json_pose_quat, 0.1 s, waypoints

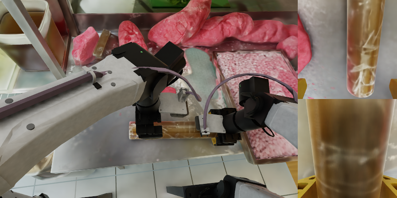R 201 -259 28, 14 16 -98, 99 -4 13, 58. L 237 -43 113, 5 -15 -99, -100 5 -6, 93. Camera 58 5 561, 45 -9 -89, -10 -99 5
{"right": {"position": [0.201, -0.259, 0.028], "rotation": [0.010, -0.714, -0.692, -0.106], "gripper": 0.058}, "left": {"position": [0.237, -0.043, 0.113], "rotation": [0.033, 0.686, -0.723, 0.074], "gripper": 0.093}}

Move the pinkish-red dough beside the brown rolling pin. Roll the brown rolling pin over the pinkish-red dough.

{"right": {"position": [0.203, -0.255, 0.024], "rotation": [0.015, -0.702, -0.704, -0.109], "gripper": 0.018}, "left": {"position": [0.221, -0.022, 0.121], "rotation": [0.010, 0.702, -0.705, 0.105], "gripper": 0.094}}
